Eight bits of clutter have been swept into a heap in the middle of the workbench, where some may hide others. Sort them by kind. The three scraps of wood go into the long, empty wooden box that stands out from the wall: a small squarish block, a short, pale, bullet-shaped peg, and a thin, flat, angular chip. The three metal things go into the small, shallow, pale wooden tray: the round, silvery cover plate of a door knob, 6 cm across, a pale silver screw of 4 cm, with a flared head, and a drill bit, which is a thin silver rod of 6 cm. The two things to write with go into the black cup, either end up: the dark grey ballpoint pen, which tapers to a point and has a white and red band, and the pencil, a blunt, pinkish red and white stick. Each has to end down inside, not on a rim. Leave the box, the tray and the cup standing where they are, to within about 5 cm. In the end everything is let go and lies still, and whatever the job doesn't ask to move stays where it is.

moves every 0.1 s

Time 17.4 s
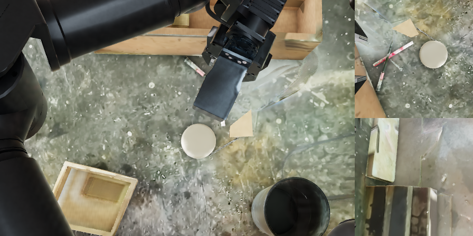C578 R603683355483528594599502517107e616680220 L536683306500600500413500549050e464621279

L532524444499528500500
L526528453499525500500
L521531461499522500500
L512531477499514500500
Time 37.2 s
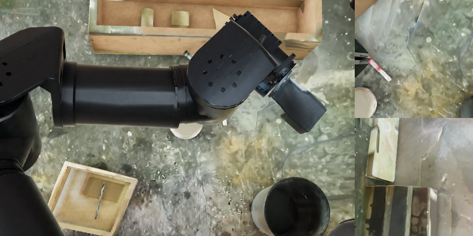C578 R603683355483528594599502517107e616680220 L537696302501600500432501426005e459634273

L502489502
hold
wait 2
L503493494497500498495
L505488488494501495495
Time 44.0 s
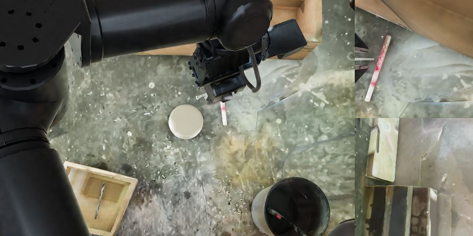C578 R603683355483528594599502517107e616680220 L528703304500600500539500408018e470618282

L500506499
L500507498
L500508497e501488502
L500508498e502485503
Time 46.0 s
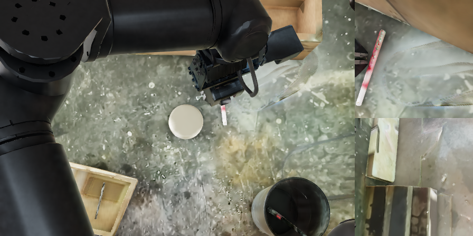C578 R603683355483528594599502517107e616680220 L529709303500600500539500408005e472612283

L499493500
L499484500
L500470502
L501460504
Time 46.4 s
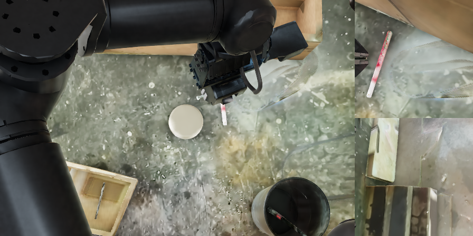C578 R603683355483528594599502517107e616680220 L529701302500600499539499408005e472609283

L501472505
L500489505e498488500
Le499493500
hold
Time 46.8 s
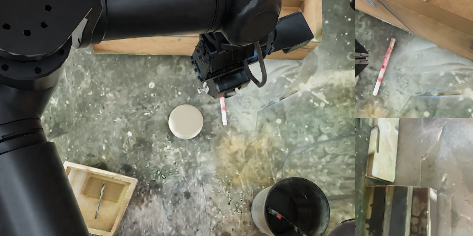C578 R603683355483528594599502517107e616680220 L529697303500600500539500408005e471604283

hold
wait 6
L494499495501499500495
L488499489
L473498479500496500495
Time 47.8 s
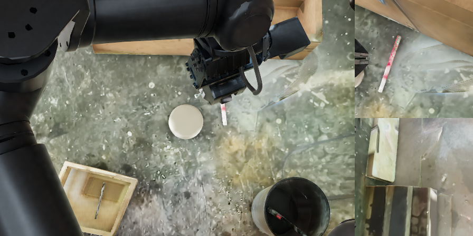C578 R603683355483528594599502517107e616680220 L526696300500600501540501408005e466604281

L463497470500494500495
L455496465500494500495
L453495461499494500495
L452495459499493500495
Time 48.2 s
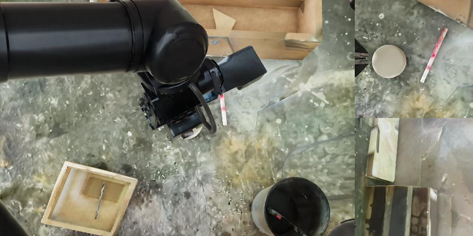C578 R603683355483528594599502517107e616680220 L509694285500600501548501412005e447603271

L452495459500493500495
L452496459500493500495
L453496459500493499495
L455499460499493499495
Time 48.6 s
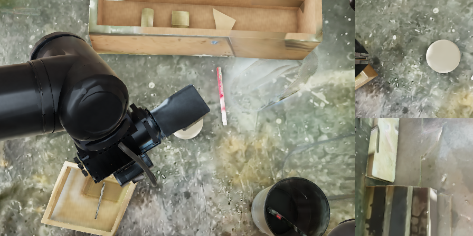C578 R603683355483528594599502517107e616680220 L490692267501600501556501417005e428604251

L457502462500493500495
L466510470500496500495
L475516476
L487522485
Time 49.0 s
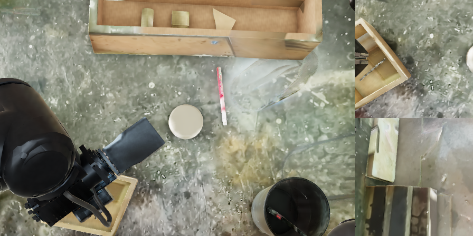C578 R603683355483528594599502517107e616680220 L478697257501600503560502420005e419608232

L496526491
L499523494
L499519494
L500511496498499500514
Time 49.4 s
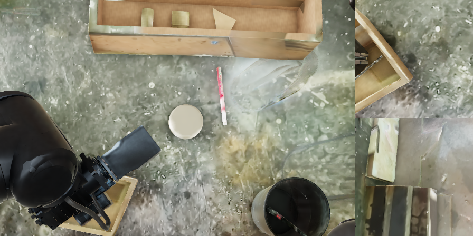C578 R603683355483528594599502517107e616680220 L477704256501600503560502420005e419610232

L500503497498499500510
L499501498499500500507
hold
hold
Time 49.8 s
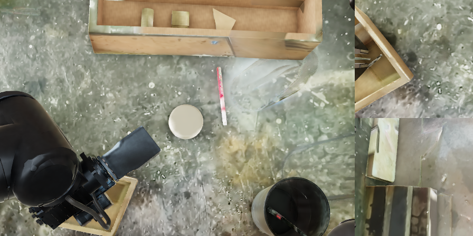C578 R603683355483528594599502517107e616680220 L477705256501600501560500420014e419610232

hold
hold
L501488500
L502475501
L513470516
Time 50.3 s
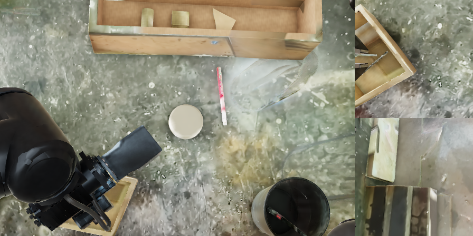C578 R603683355483528594599502517107e616680220 L478700254501600499560498420014e419609232

L524472524
L537483536503501501522
L545492541502502501522
L548501542501503500533
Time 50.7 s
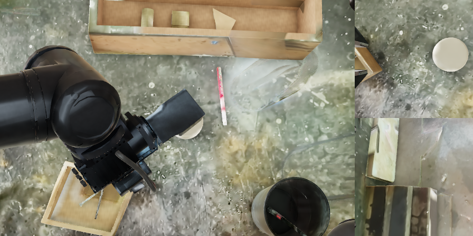C578 R603683355483528594599502517107e616680220 L494693268501600500560500420037e430605253

L549505542502503500522
L549510537501502500531
L547512535500502500521e548512538
L538516529500501500515e540516528
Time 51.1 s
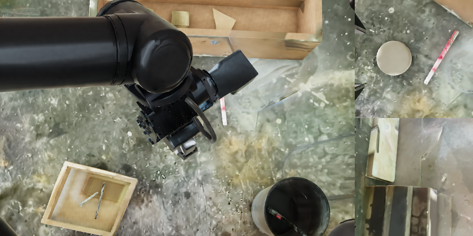C578 R603683355483528594599502517107e616680220 L512697284501600501557501418071e447605271

L532519523500500500505
L518518512
L508516505
L502510501
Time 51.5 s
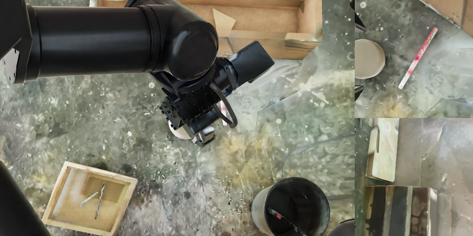C578 R603683355483528594599502517107e616680220 L518703289500600501557501418074e455610276

L502503499
L501501500
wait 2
L501503501
L501506501
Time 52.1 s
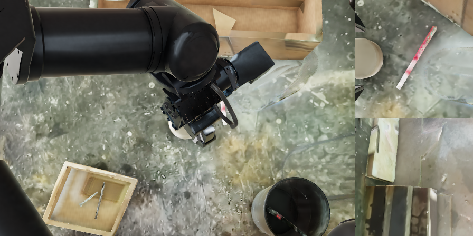C578 R603683355483528594599502517107e616680220 L518704290500600502557501418074e455611277

L500507500
L500507499
L500507499
L500507499
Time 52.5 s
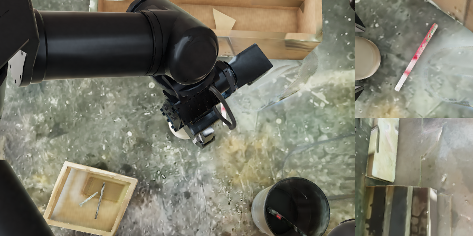C578 R603683355483528594599502517107e616680220 L518707290500600501557501418074e456612277

L500507500
L500507500
L500506499
L500503499
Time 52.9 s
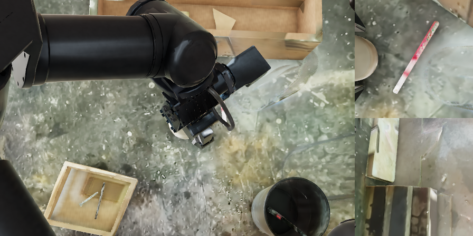C578 R603683355483528594599502517107e616680220 L518709289500600501557501418074e456614277

hold
hold
hold
L500500500500500500460
L500500500500500500460
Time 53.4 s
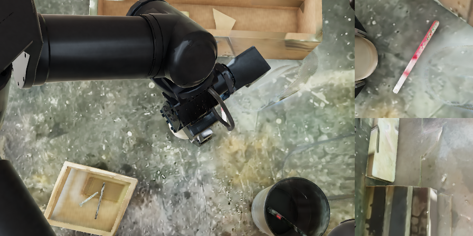C578 R603683355483528594599502517107e616680220 L518709289500600501557501418062e456614277

L500500500500500500460
L500500500500500500460
L500500500500500500460
L500500500500500500460
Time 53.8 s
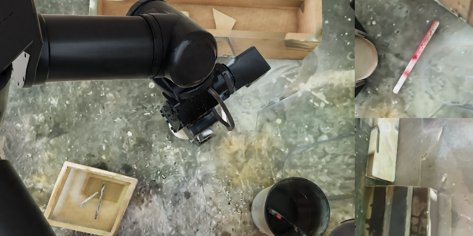C578 R603683355483528594599502517107e616680220 L518709289500600501557501418061e456614277

L500492500
L500484500
L500470502
L500460503
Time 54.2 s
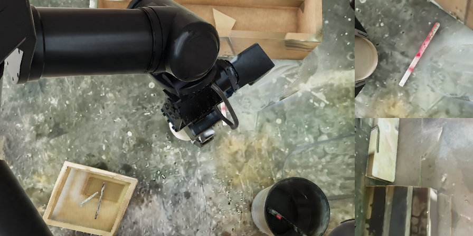C578 R603683355483528594599502517107e616680220 L518702288500600500557500418061e455610277

L500473505
L500490505
L499498501
L499498501
L499498501
L500498502
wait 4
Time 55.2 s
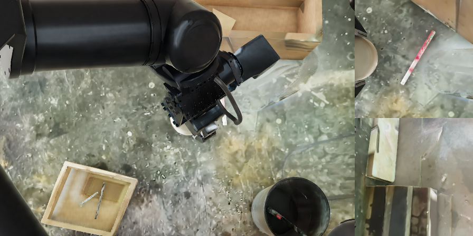C578 R603683355483528594599502517107e616680220 L518697289500600501557501418061e454606276

hold
L494499495500496500490
L488498490500491500490
L473497480499481500490
L464496473499473500490
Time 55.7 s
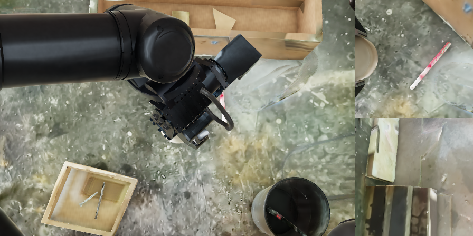C578 R603683355483528594599502517107e616680220 L512695284500600502573501432061e445606269

L457496468499469500490
L457494464499468499490
L457494463499468499490
L457495463499468499490
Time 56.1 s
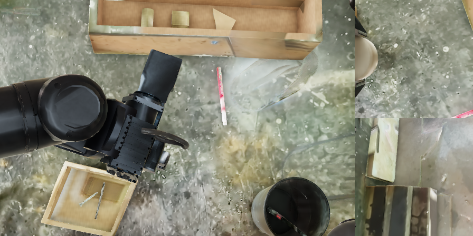C578 R603683355483528594599502517107e616680220 L494693270500600502596501472061e424608244

L458497464499468499490
L459499464499467499490
L466507469499471499490
L473515473499476499490
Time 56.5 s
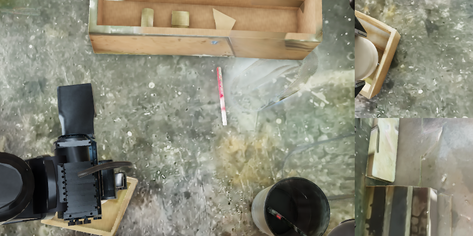C578 R603683355483528594599502517107e616680220 L480693259500600502599500511061e416612213

L486522483499483500490
L496527490498488500490e500497498
L501524494498495499490e500497510
L500521494
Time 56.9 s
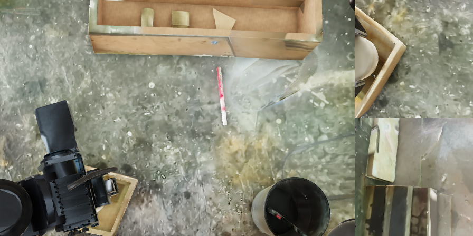C578 R603683355483528594599502517107e616680220 L477703256500600502596499529061e416612208

L500511496499500500514
L500504496499500500509
L500501498500500500507
L500501498
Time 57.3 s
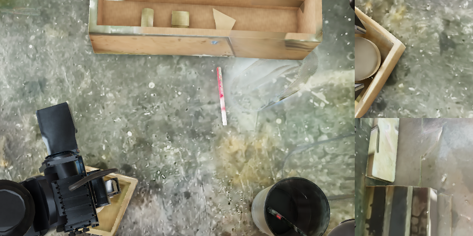C578 R603683355483528594599502517107e616680220 L477704256500600502596500529069e416612209

L501501497
L501501497
hold
hold
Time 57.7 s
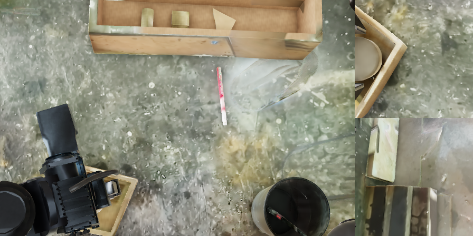C578 R603683355483528594599502517107e616680220 L477705255500600501596500529069e416612209

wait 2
L501487501
L503474502
L516469513
L529470520501502500500
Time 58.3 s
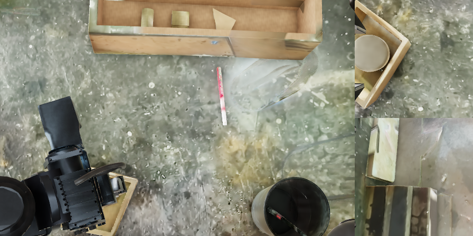C578 R603683355483528594599502517107e616680220 L481696256500600499595500530069e416612212

L545480527501506500487
L553490532502507500487
L557498531502508500480
L557503532501508500486
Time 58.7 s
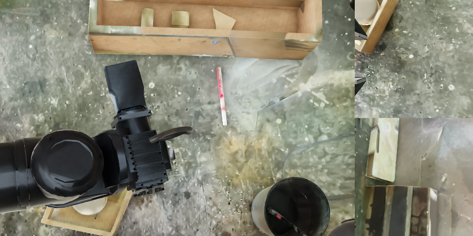C578 R603683355483528594599502517107e616680220 L502693269500600500598500522050e424613242

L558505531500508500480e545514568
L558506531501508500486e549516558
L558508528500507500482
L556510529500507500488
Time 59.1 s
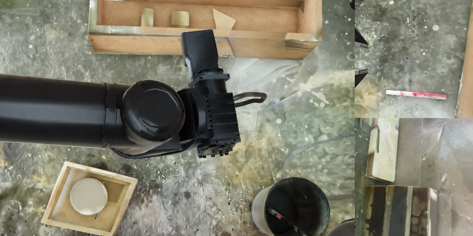C578 R603683355483528594599502517107e616680220 L525696282500600501599500511028e442618266

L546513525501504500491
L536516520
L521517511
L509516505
